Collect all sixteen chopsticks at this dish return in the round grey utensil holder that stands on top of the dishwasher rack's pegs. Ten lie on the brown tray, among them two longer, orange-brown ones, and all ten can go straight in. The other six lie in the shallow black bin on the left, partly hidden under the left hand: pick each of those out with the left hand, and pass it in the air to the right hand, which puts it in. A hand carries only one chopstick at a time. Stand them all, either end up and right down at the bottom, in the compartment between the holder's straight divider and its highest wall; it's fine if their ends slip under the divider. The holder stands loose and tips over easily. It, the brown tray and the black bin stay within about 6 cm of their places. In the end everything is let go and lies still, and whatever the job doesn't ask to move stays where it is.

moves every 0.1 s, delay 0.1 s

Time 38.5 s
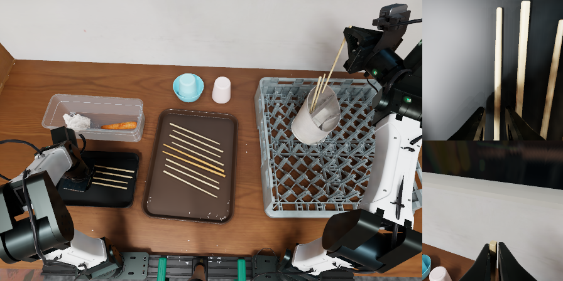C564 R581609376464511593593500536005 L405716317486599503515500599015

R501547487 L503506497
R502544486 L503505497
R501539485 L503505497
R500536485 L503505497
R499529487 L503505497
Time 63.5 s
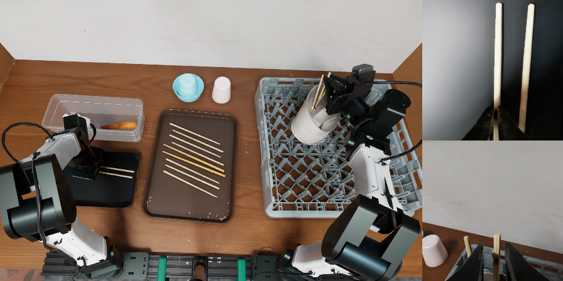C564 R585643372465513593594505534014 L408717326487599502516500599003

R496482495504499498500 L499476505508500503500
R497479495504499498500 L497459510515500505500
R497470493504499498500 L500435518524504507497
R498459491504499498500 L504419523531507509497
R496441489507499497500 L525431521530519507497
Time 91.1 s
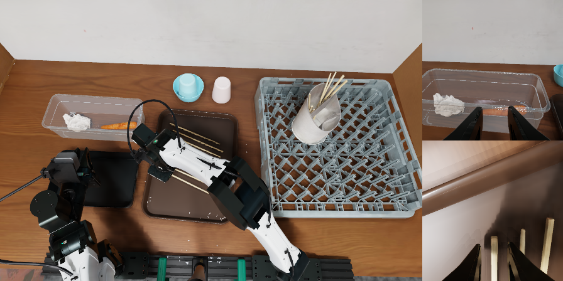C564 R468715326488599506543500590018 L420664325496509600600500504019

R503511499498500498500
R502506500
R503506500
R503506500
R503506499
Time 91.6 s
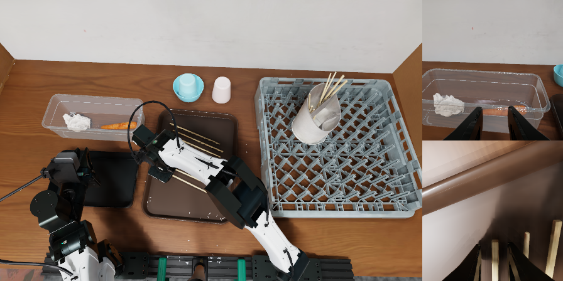C564 R468717325489599505543500590018 L420664325496509600600500504019

R503506499
R503506499
R503506499
R503506499
R503506499499499499481
R502506498499499500481
R503506499
R503506499
R503506499
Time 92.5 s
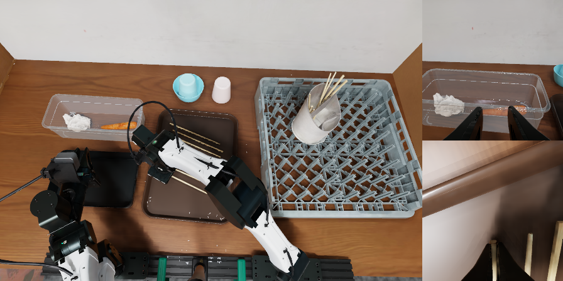C564 R468717325489599504543501590003 L420664325496509600600500504019

R503506499
R502500499
R501494500501500501498
R498477502504500504497
R496460504506500507497
R501435510510501512497
R505411516515502517498
R519394525518505520498
R533392529519507520497
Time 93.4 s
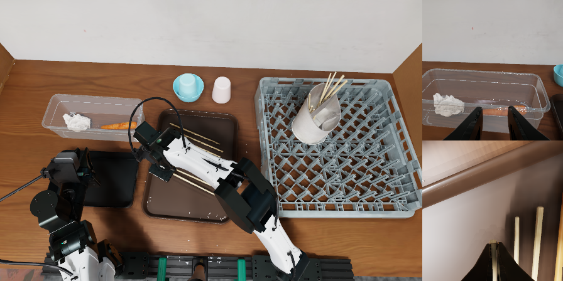C564 R469706327482598510544499590003 L420664325496509600600500504019

R544402528517508518497
R547410525516507517498
R546412523515506516497
R545411520515505517497
R544410518516505518497
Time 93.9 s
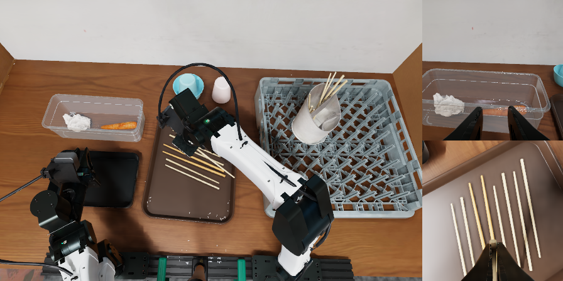C564 R487675340467588533557491582003 L420664325496509600600500504019

R545409515516505518497
R544407514516504518497
R543403515517504518497
R542399514518503519497
R542398511519503519497
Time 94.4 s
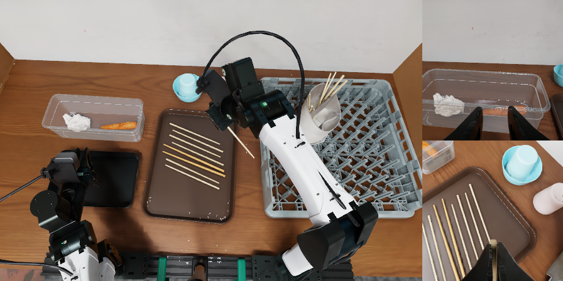C564 R507649352459576551569489572003 L420664325496509600600500504019

R542398508519503518497
R541399506519503518497
R542400506520503518497
R542408507518502517497
R546421508515502517497
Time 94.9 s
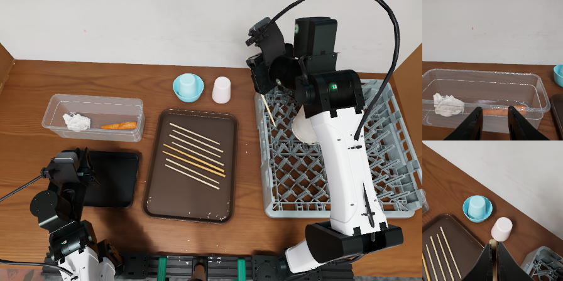C564 R528616363453553571579488560003 L420664325496509600600500504019

R550430509514503517497
R557440505514503518497
R560446501515502518497
R563455498516501517497
R562464496515500517497
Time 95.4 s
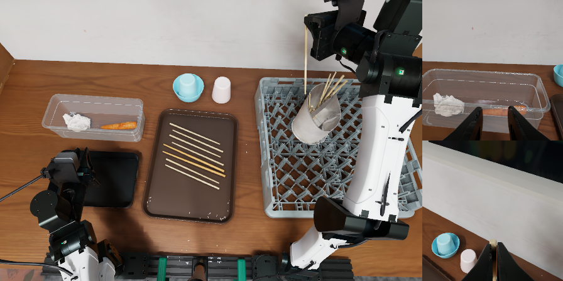C564 R557595374456528586588492547003 L420664325496509600600500504019

R552480493510498516498
R541486489506497515497
R522486486504496511497
R511486486503496508497
R500488488501496506497
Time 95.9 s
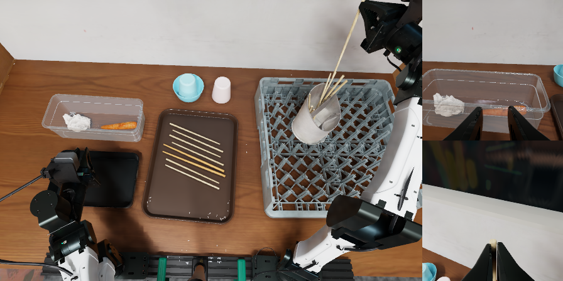C564 R582590377459508591591499542003 L420664325496509600600500504019

R496490489501496504497
R494490489501497502497
R494489489502497501498
R495489489
R495489489
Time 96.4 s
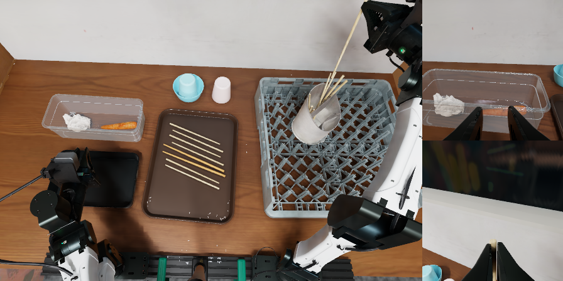C564 R582590376456507590590502544003 L420664325496509600600500504019

R496490490
R496490491
R496489491
R496490492
R496490493
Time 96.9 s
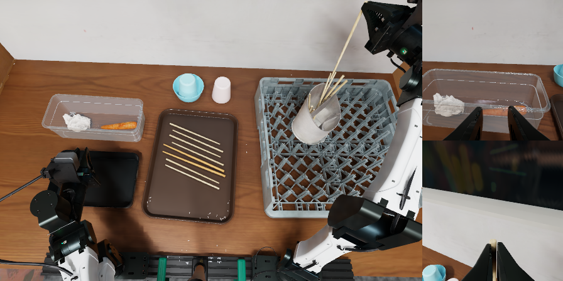C564 R582590375455506589589504545003 L420664325496509600600500504019

R498493495
R499498499
hold
R501501501
R501501501
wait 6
R501506501
R501510501
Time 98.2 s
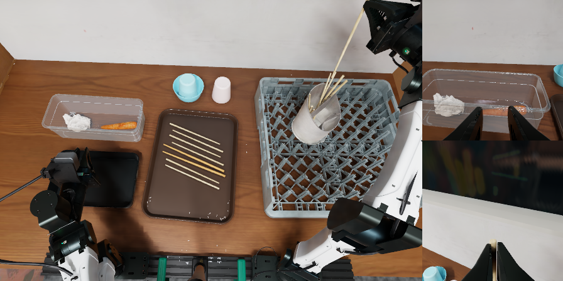C564 R581588374455505589589502545003 L420664325496509600600500504019

R500524501
R499531498
R499543496
R498551496
R500555496
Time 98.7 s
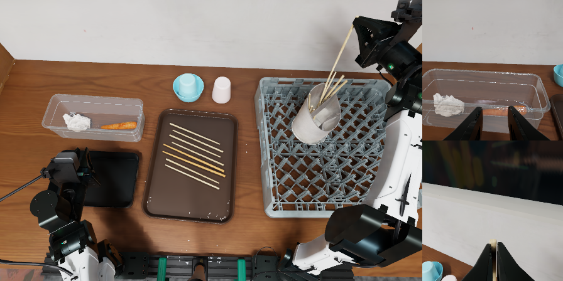C564 R581600374455504589589501545003 L420664325496509600600500504019

R502556495
R503553493
R503549490
R502545489
R502542489
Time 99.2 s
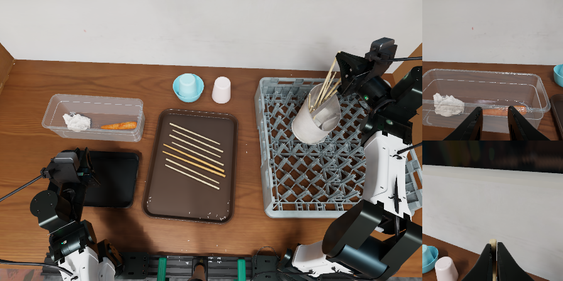C564 R583624372456505590590503544003 L420664325496509600600500504019

R501535491
R500530492
R499522494
R499519495
R499513497499499499515
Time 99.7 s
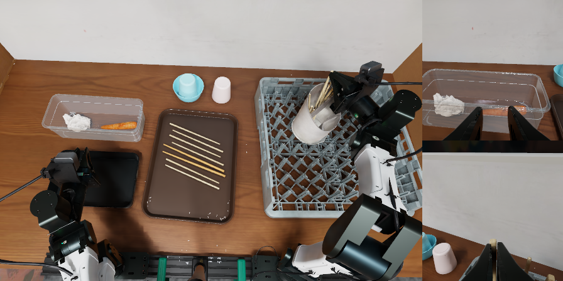C564 R584637369456504590590503544003 L420664325496509600600500504019

R498509498499499500515
R498505499500499499511
R498504499
R499497498
R500491497
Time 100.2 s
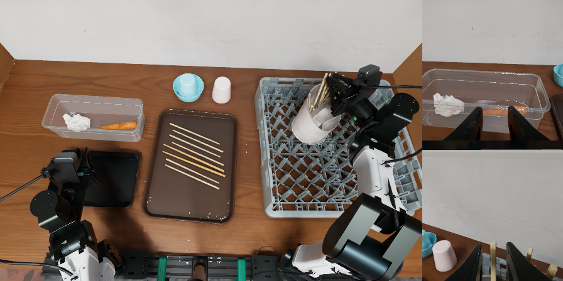C564 R584638369456505590590503544017 L420664325496509600600500504019

R501474494
R501453491
R476449484498494489500
R451458476493489481500
R431478473493484472500
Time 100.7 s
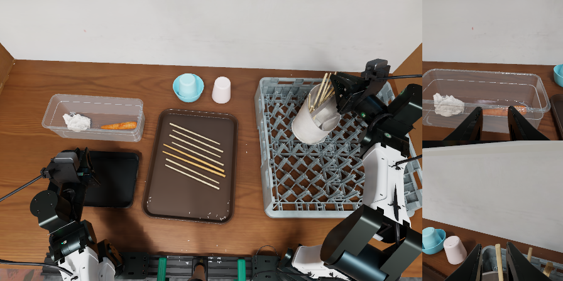C564 R582634365454517587589513544017 L420664325496509600600500504019

R423493477496482467500
R427512482496484468500
R433525486495486470500
R439534487495489473500
R442538488495492475500
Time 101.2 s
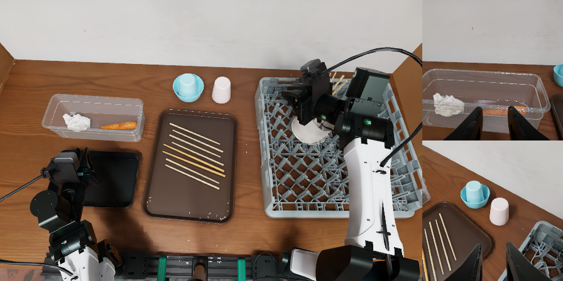C564 R548638354443547567576500565017 L420664325496509600600500504019

R443546486493494478500
R444555484489495480500
R445559485488496480500
R444561486487496481500
R444567487485497481500
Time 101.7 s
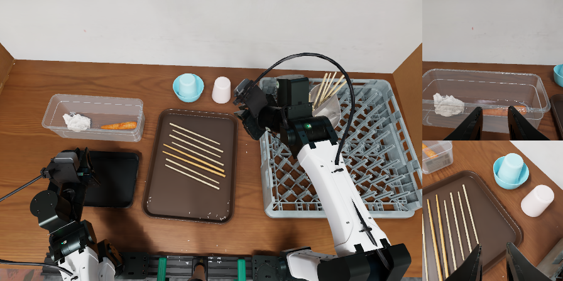C564 R520654347447566553562488578017 L420664325496509600600500504019

R445568487484498481500
R444566486485498481500
R442558488487497482500
R439550491490496484500
R438548492491496485500
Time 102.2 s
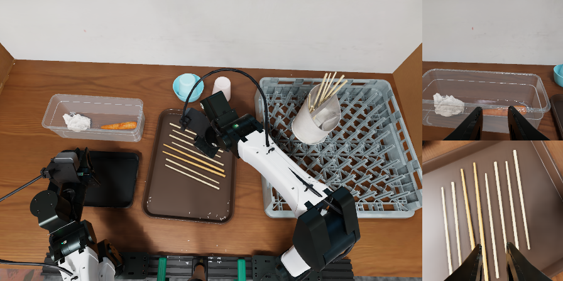C564 R494680338461587530549493587017 L420664325496509600600500504019

R439550490491496485500
R439552489490496485500
R454551491491497486500
R468550494493499488500
R486539497495500491500
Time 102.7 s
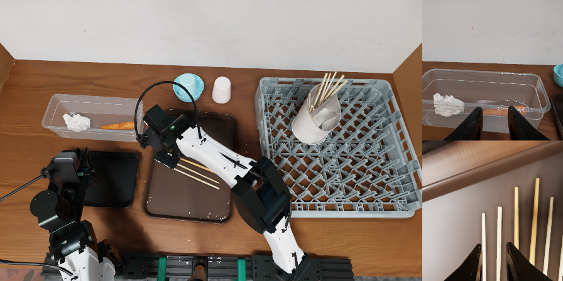C564 R471701332477597512540498592017 L420664325496509600600500504019

R494528499497501494500
R497515500499501496500
R497508501
R497506501
R498507500
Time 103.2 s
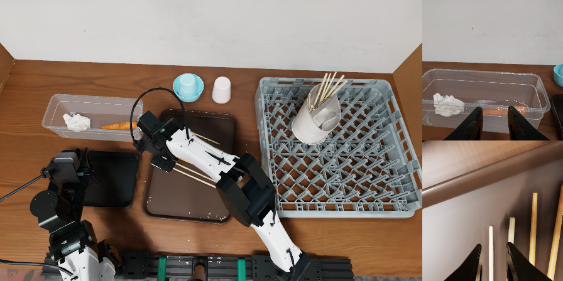C564 R469708332482598508540499592017 L420664325496509600600500504019

R498507500
R498507499
R498504499
R498501499
hold
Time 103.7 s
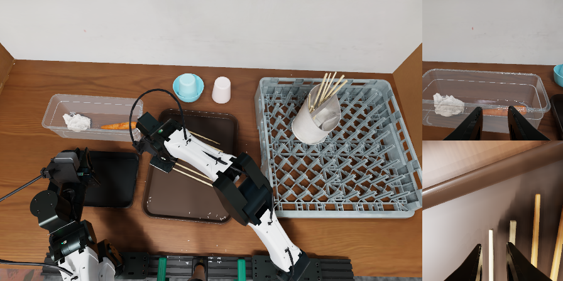C564 R469710332485598508541499591017 L420664325496509600600500504019

hold
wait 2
R501504499499500499500
R501507499
R501512498498500498500
R502516498497500497500
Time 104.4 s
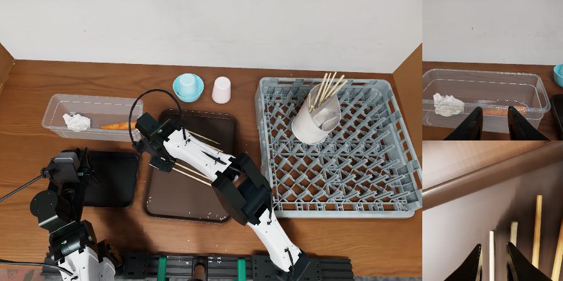C564 R469711332485599508540499591017 L420664325496509600600500504019

R503517498497500497500
R503516497497500498500
R502512498498500498500
R502510498
R501508499
